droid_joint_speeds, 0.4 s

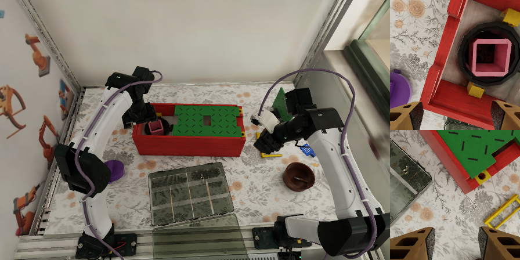R joints 4 75 81 -75 -21 -42, 265 -225 236, 31 38 -87, 77 -64 -1, 39. L joints -21 113 117 -85 -8 -35, 381 183 192, 18 6 -98, 28 -96 -1, 61. Camera -102 16 879, 54 -3 -84, -5 -100 1

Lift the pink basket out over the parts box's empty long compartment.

[0.00, 0.00, 0.00, 0.00, 0.00, 0.00, 0.57, -0.06, 0.08, -0.08, 0.21, -0.02, -0.11, 0.33]
